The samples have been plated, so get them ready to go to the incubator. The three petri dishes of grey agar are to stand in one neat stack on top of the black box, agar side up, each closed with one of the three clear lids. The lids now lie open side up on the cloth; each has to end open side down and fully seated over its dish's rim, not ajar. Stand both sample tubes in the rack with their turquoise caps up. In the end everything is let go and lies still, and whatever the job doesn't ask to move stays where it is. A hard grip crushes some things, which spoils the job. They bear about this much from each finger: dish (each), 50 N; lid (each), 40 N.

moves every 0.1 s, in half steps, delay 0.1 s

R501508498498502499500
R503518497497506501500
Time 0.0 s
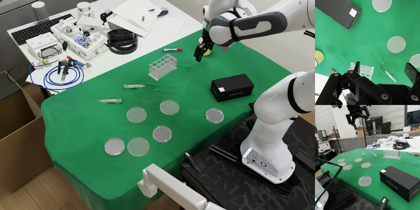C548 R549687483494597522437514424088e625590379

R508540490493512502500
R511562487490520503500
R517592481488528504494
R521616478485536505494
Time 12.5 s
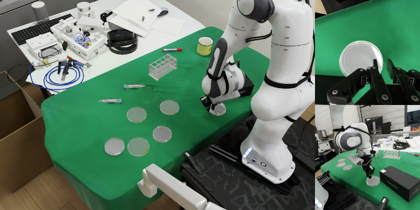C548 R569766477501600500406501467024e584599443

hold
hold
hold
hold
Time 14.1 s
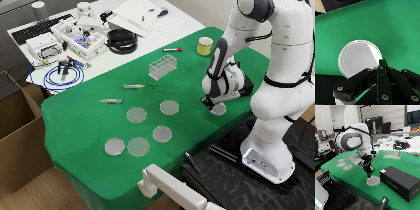C548 R569767477500600500406500466003e585600444

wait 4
R500488494
R500476489
R498450482500488500498
R495424479500478500498
R498390480501466498498
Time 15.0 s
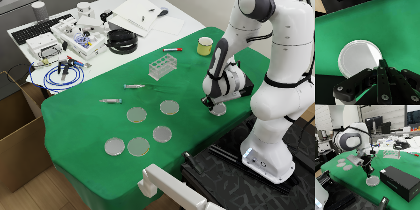C548 R569765476500600500407500464003e586598442

R505364480499458497498
R519352500501452498498
R534348518500450500498
R547376540502452501498
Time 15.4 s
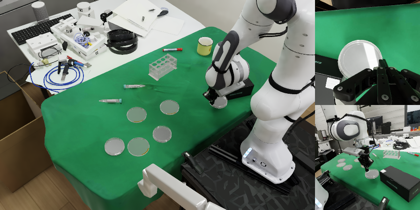C548 R570748476501600500418500443003e595589424

R555406555500456500498
R551438554500462500498
R548470563498464499498
R545492571496462499498
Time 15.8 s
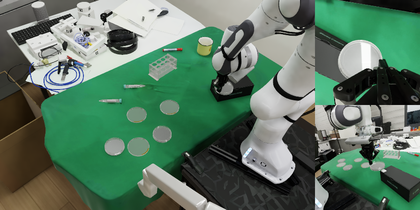C548 R577738483500600502430501429003e603585413

R542504574496464499498
R534522567494468498498
R524532557494474498498
R515536548494478498498
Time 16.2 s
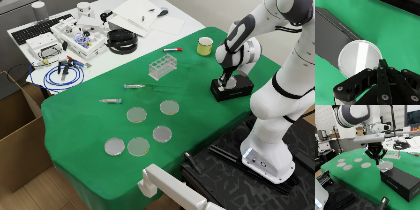C548 R584738492500600502443502418003e603586417

R509534541496484501498
R504528537497488501498
R503522535499490502498
R499512532501494503498
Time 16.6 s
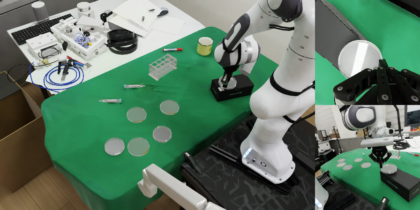C548 R586743495501600500451501413003e600588425

R497512527
R495512521
R491514518
R492516516
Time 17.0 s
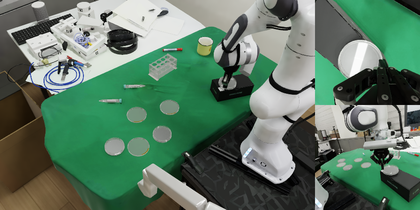C548 R587745497501600500453501412002e599589428

R490512516
R490506518
R488502517
R488498517
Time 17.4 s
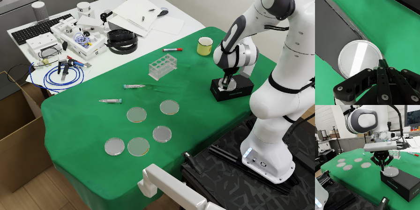C548 R587747496501600500453501412002e598590430

R488496517
R488496517
R491498514
R493500508
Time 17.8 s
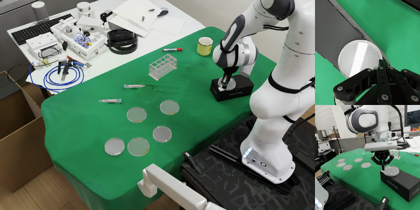C548 R587747498500600501453501412002e598590431

R497502503
hold
hold
hold
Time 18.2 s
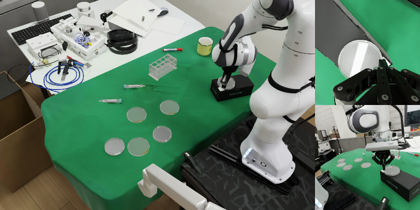C548 R586747499500600501453501412002e597590432

R499498497
R499498497
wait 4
R501500498
R501502498
R501502498498500499522
R501502498498500499522
R501502498498500499519
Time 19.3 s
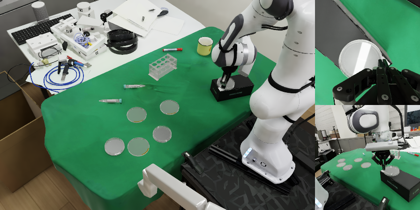C548 R586747499500600501453501412009e597590432

R501502498498500499510
hold
hold
hold
